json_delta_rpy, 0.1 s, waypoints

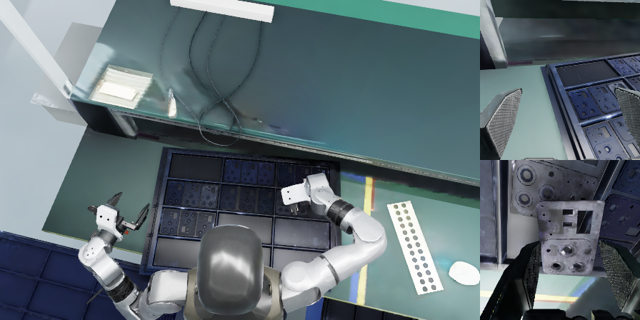R 276 -228 59, 15 -10 -98, 97 19 13, 49. L 230 277 160, 88 -38 -27, -38 -92 6, 82. Camera -26 -8 1079, 38 0 -93, 0 -100 1

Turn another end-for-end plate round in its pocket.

{"right": {"position": {"x": -2.0, "y": -2.6, "z": 14.4}, "rotation": {"roll": 25.9, "pitch": -2.3, "yaw": -46.6}, "grip": 0.51}, "left": {"position": {"x": -0.1, "y": -0.2, "z": 0.2}, "rotation": {"roll": 0.0, "pitch": 0.0, "yaw": -0.1}}}
